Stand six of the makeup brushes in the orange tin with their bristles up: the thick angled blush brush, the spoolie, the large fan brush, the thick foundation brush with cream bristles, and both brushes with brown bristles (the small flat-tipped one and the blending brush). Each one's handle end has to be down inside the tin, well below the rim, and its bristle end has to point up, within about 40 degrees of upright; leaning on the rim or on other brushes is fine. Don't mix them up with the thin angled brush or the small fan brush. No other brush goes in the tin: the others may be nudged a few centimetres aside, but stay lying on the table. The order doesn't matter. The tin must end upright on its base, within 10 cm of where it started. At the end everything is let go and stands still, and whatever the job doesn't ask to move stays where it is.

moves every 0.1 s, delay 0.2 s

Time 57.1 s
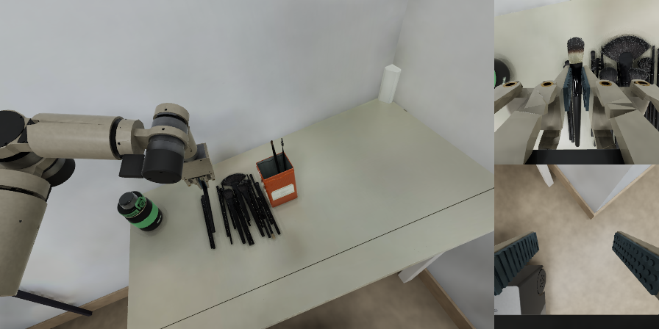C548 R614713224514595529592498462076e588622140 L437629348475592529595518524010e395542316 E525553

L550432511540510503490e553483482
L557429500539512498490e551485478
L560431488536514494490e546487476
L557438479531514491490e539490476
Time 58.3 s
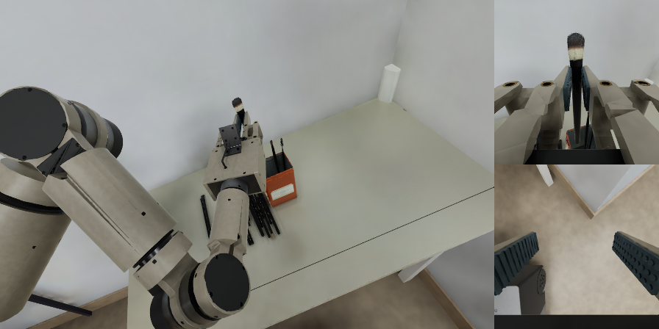C549 R613714223514595529592498461076e586623139 L479575342502517598600490500011e434532298 E525553

L503504502
L505509504
L506511505
L506511505e502520504
L504512503e500524506
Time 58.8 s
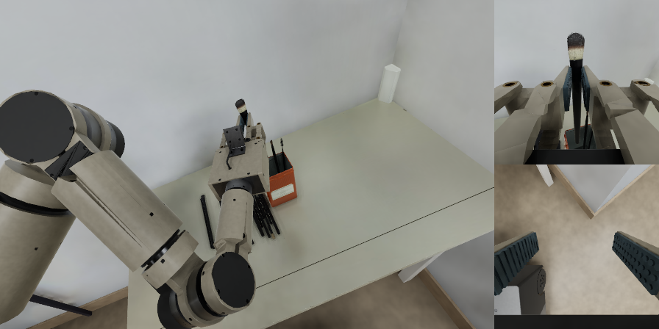C549 R613714223514595529592498461076e586623139 L481578343502517599600490500011e435533299 E525553

L501515501
L501511501
L501511500
L501513499e501519502
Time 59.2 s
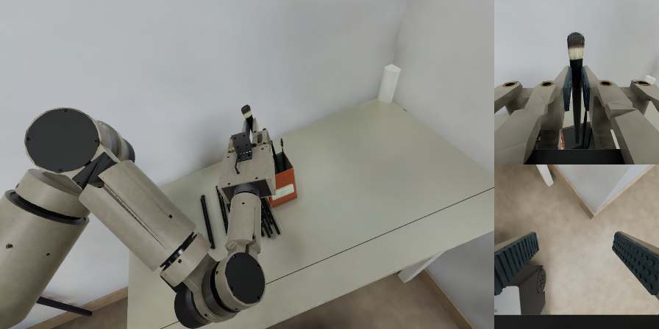C549 R613714223514595529592498461076e586623139 L482583345502517599600490500011e435541300 E525553

L501514499e500522502
L499515499
L500514500
L500514500
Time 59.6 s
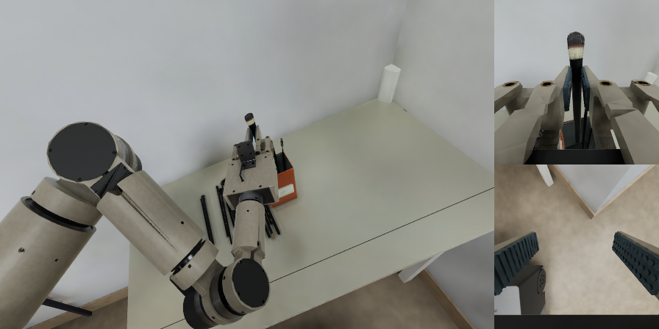C549 R613714223514595529592498461076e586623139 L482588345502517599599490500011e435547301 E525553

L500514499e500519500
L500513499e499521500
L500515499
L500514499
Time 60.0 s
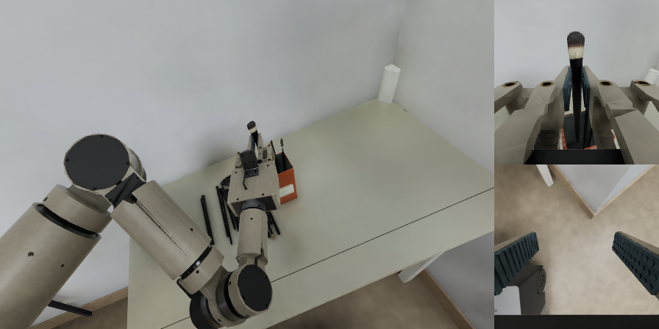C548 R614713224514595529592498462076e588622140 L483593345502517599599490500011e437551301 E525553

L500514499
L501514499e499518498
L501514499e498520498
L499515499
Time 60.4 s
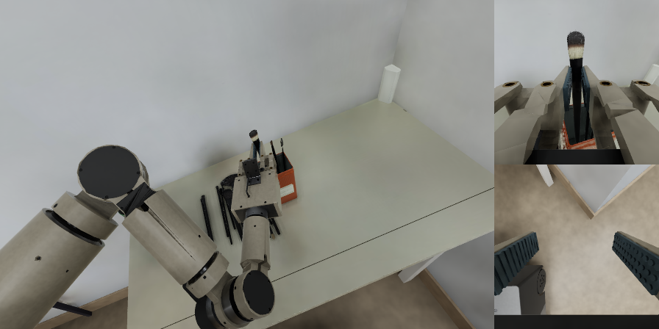C548 R614713224514595529592498462076e588622140 L483599345502517599599490500011e437556300 E525553

L500514499
L500513500
L500513500
L500514499e498519497
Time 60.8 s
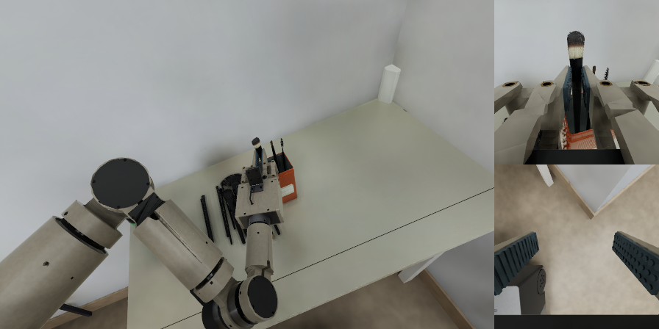C548 R614713224514595529592498462076e588622140 L483605345502517599600490500011e436563300 E525553

L501513499e497521497
L500512499
L500509499
L500505499501500500514
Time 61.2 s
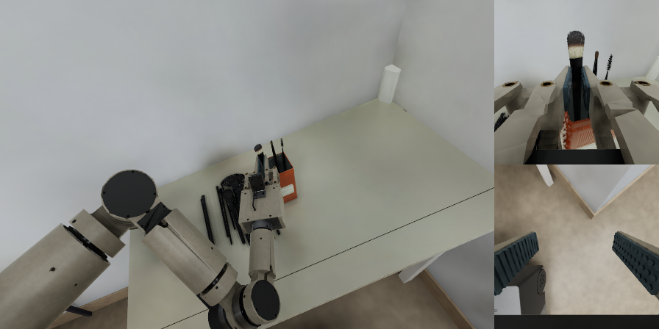C549 R613714223514595529592498461076e586623139 L482611344502517599599490500011e434570299 E525553

L500501500501500500511
L500500500500500500509
hold
hold
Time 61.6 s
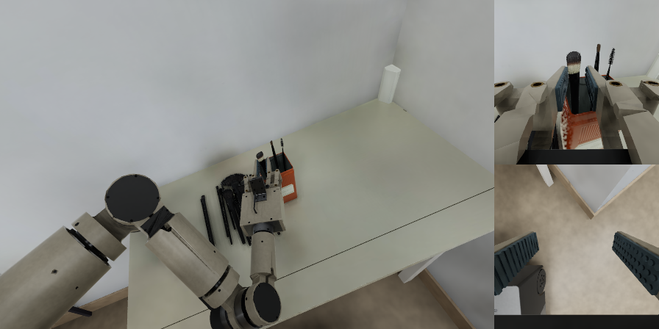C548 R614713224514595529592498462076e588622140 L483612344501516599600490500020e436570298 E525553

hold
L500498494
L500496488
L500496487
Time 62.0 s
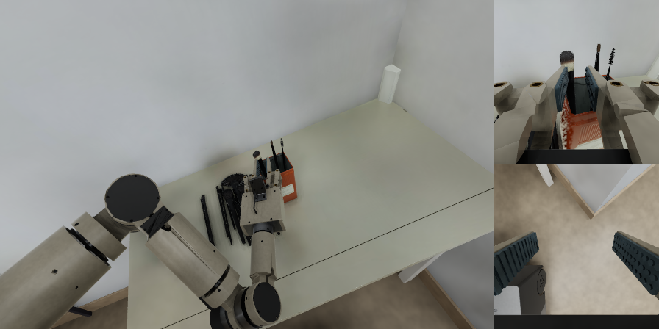C548 R614713224514595529592498462076e588622140 L483612344501516599600490500021e436570298 E525553

L500497492e498508499
L499495494497499500500e496505501
L497493492495499499500
L498494493497500499500
